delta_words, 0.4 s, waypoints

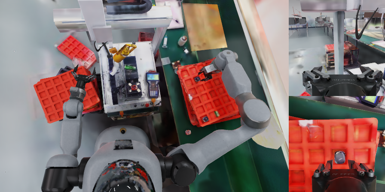R 535 1018 349, 0 100 0, -37 0 93, 42. L -235 988 387, 11 26 96, 99 1 -11, 102. Camera 1161, 13 97 20, 99 -13 0

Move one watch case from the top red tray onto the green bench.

R left 1 down 34 near 4 tipaway 0 close 2
